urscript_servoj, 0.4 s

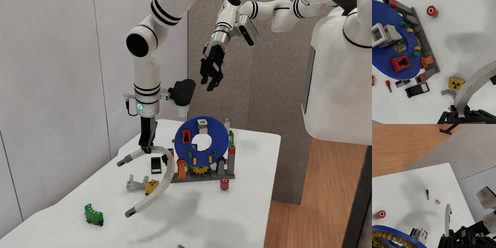R joints 50 67 62 86 -56 62 232, 334 -20 319, 1 79 -61, 41 55 73, 28. L joints -88 -72 16 -61 -166 33 -10, 456 123 164, 20 -34 -92, -10 93 -36, 16. Camera 117 763 515, 32 -88 -37, -94 -34 0
servoj([0.8642, 1.1706, 1.0777, 1.5011, -0.9714, 1.0886, 4.0526]) # right
rq_move(142) # right
servoj([-1.5283, -1.2523, 0.2807, -1.0643, -2.8891, 0.5840, -0.1703]) # left
rq_move(188) # left

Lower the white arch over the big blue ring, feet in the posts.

rq_move(141) # right
servoj([-1.5954, -1.2234, 0.2248, -1.0151, -2.8541, 0.8066, -0.5361]) # left
rq_move(255) # left
